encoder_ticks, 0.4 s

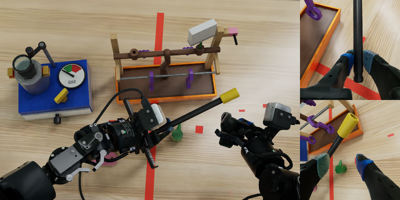R joints -23 32 -1 106 63 -6 -27, 286 -178 150, 76 30 -58, -7 -85 -52, 36. L joints -19 -23 57 72 -22 -20 6, 281 -44 84, 37 -77 -52, -90 -44 1, 14. Camera 54 -15 910, 33 2 -94, 6 -100 0
1788,2416,2036,3256,2761,1984,1741,36,1834,1782,2697,2866,1797,1821,2114,14

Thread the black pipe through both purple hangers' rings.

1836,2358,2071,3207,2873,1948,1710,36,1840,1782,2691,2868,1791,1825,2108,0
